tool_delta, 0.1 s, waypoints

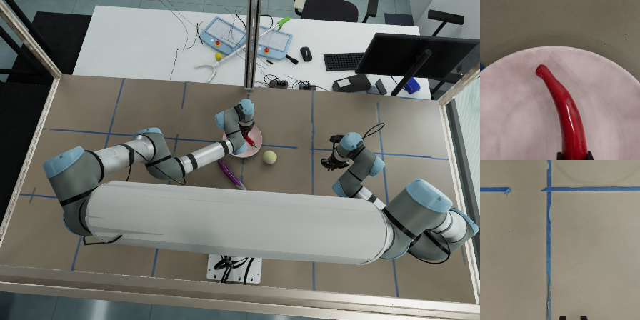R 464 1436 538, 0 100 0, 100 0 -8, 17. L 43 1593 793, 0 100 0, 68 0 73, 23. Camera 1645, 1 93 37, 100 -1 0

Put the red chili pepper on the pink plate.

R500501500500500499501 L499502508500500500477
